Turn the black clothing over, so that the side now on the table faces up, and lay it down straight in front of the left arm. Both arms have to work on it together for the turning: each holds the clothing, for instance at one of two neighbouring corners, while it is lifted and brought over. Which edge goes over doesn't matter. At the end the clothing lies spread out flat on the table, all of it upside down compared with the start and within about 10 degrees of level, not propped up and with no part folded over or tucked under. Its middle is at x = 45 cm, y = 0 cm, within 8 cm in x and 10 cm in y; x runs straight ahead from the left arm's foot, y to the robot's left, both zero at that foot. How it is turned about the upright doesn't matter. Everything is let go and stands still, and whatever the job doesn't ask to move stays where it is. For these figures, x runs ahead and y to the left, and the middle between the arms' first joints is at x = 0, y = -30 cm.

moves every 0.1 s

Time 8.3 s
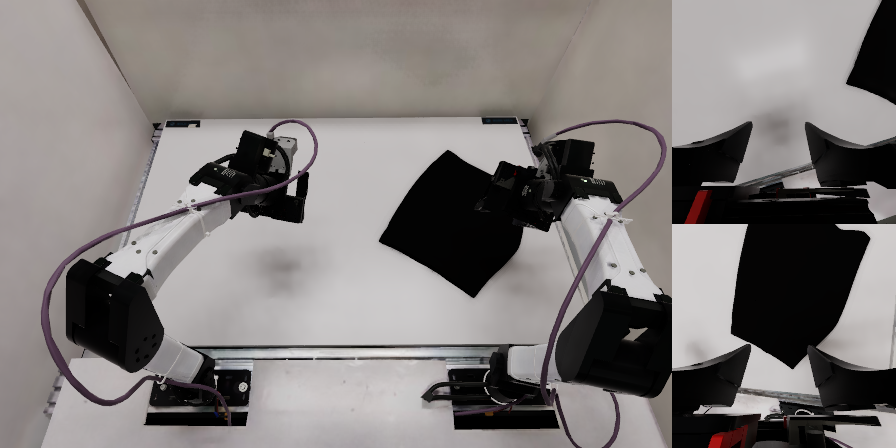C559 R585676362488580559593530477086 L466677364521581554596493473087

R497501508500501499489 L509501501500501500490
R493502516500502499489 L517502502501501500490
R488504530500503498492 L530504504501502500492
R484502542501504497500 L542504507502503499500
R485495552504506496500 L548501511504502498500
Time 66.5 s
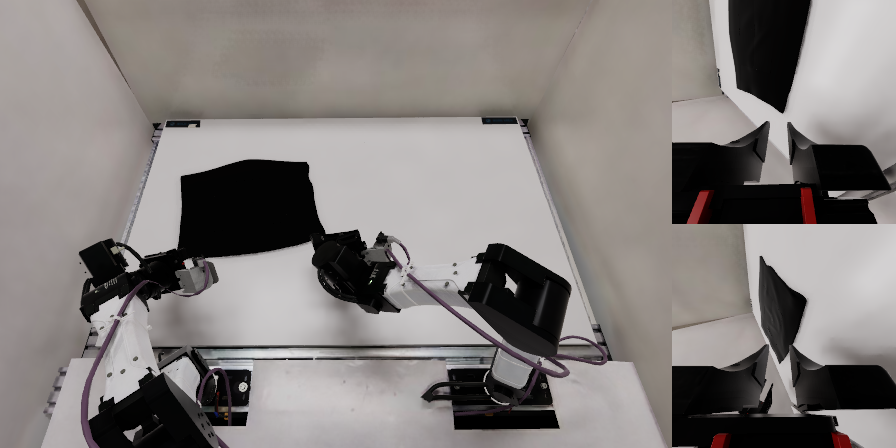C559 R486693354479548585521587456029 L409689341529564571525567430029

R487491496502498502500 L519508493496505491500
R487492496502498502500 L518507494496505492500
R487492496502498502500 L518507494497505492500
R487491496502498502500 L518507494497505492500
R487491496502498502500 L518507494497505492500
R487491496502498502500 L519507494497505492500
R487491496502498503500 L519507494497505492500
R487491496502498503500 L518506494497505492500
R489492497501499502500 L516506494497504492500
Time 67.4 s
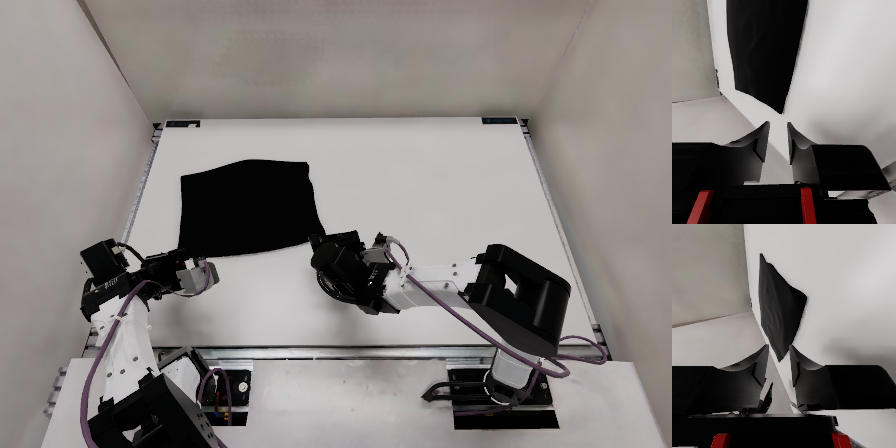C559 R485692353478548585522587456029 L410690340530565570525566429029

R490492498 L516506495497504492500
R491492499 L515505495498504493500
R492494498 L515505496498504493500
R492496498 L515505496498504493500
R492496498 L515505496498504493500
R492495498 L515505496498504493500
R492495498 L515505496498504493500
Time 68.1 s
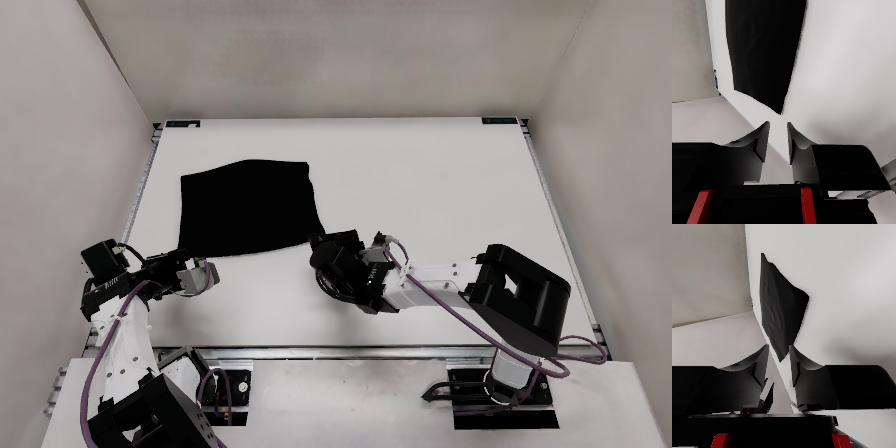C559 R485692353478548585522587456029 L411690340530565570525565429029

R492495498 L514505496498504493500
R492495498 L512504496498503494500
R492495498 L508504497499503496500
R493496498 L506502498499502497500
R496499499 L505502499
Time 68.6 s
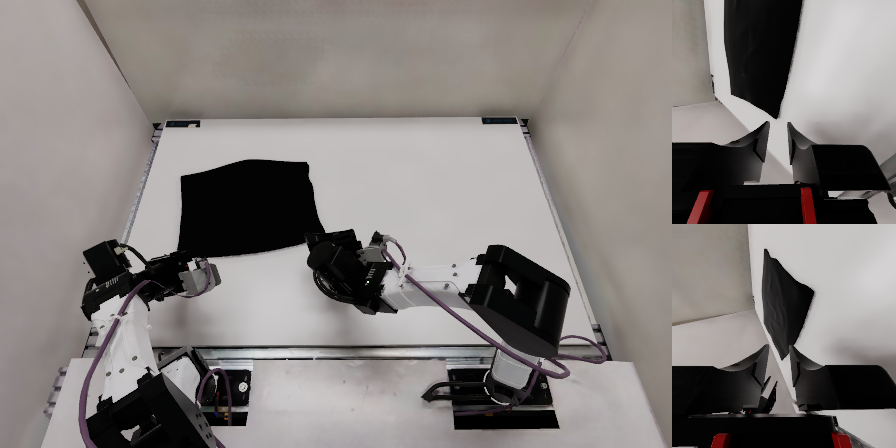C559 R483690352477547585521588457029 L413691339535564568526563427029

L504502499
R500502501 L503501499
R500502500 L503501499
R500503500 L503501499
R500503500 L503501500
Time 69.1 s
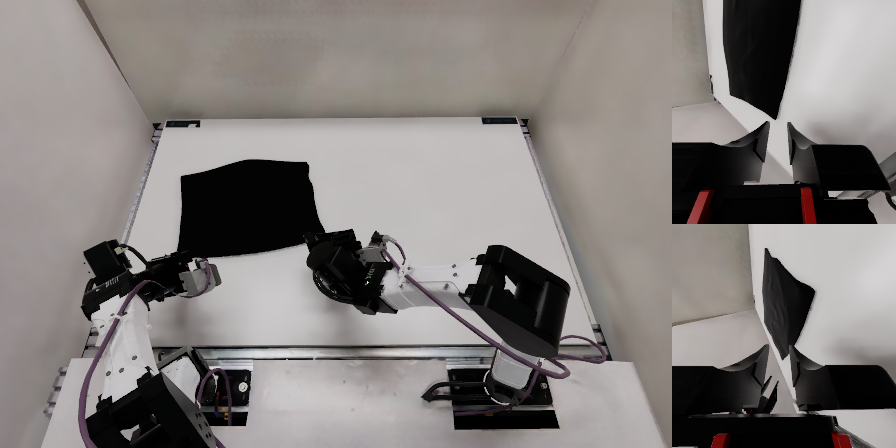C559 R483690352477547585521588457029 L413691339535565568527563427029

R500503500 L502501500
R500503500 L502501500
R500503500 L502501500
R500503500 L502500500
R500503500 L502500500
R500503500 L502500500
R500503500
R500503500
R500503500
hold
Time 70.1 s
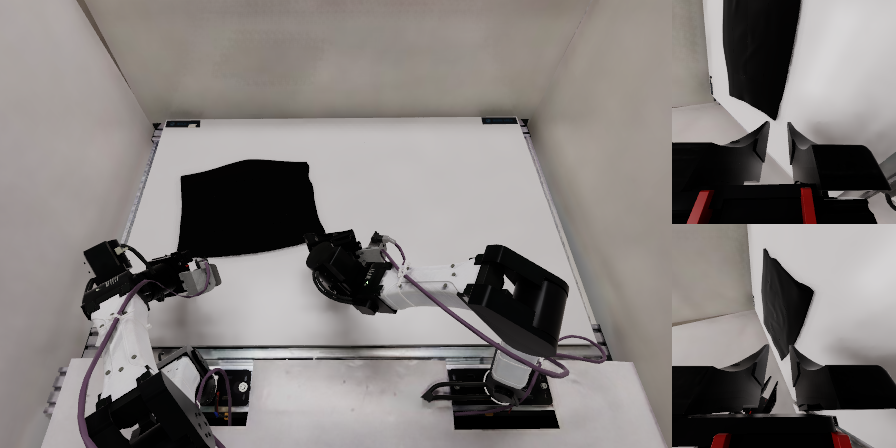C559 R483690352477547585521588457029 L414691339536564568527562427029

hold
hold
hold
hold
hold
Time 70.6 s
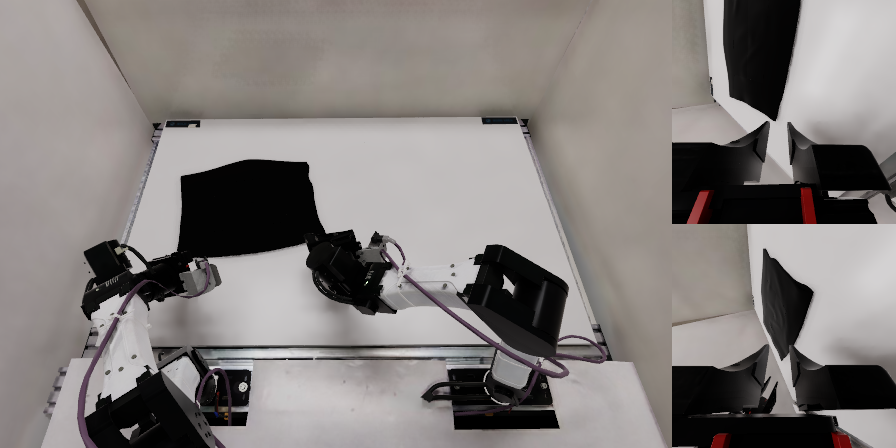C559 R483690352477547585521588457029 L414691339537564568527562426029

hold
hold
hold
hold
hold
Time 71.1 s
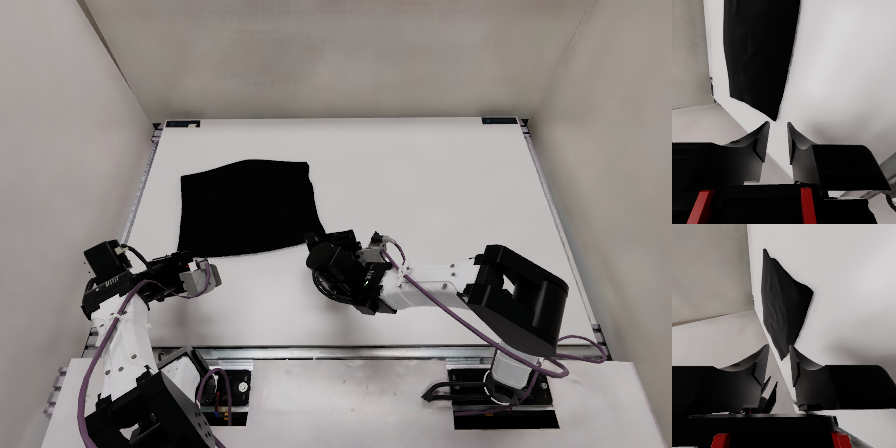C559 R483690352477547585521588457029 L414691339537564568526562426029

hold
hold
hold
hold
hold
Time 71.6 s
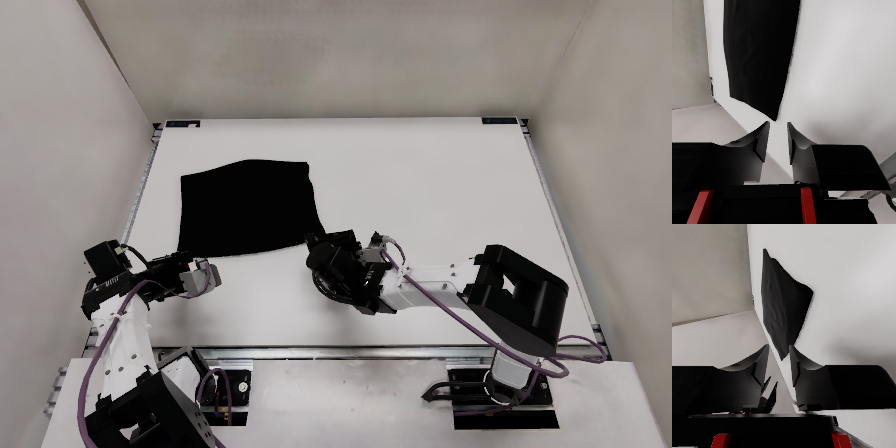C559 R483690352477547585521588457029 L414691339537564568526562426029

done
